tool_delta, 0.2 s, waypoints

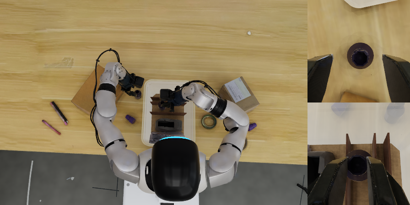R 28 969 308, -61 79 2, 4 1 100, 16. L -80 1021 383, 41 90 -10, -24 0 -97, 46. Camera 1091, -1 95 30, 100 1 0

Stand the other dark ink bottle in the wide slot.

R488502514500499500485 L492502518500498497499
